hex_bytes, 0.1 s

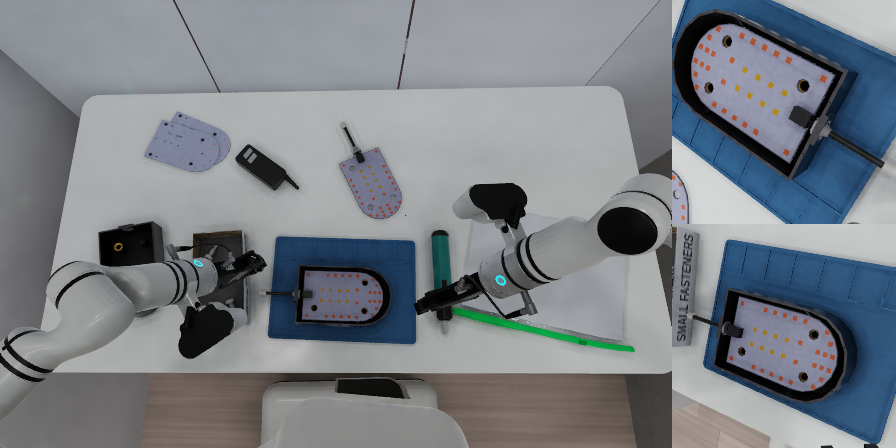R 122 690 72, -46 87 -17, 84 49 22, 22. L -168 759 149, 37 88 29, -78 46 -42, 16. Camera 852, -3 96 29, 100 3 0

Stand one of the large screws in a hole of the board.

800800800800800800A6B84F79E81C85084C732DAA
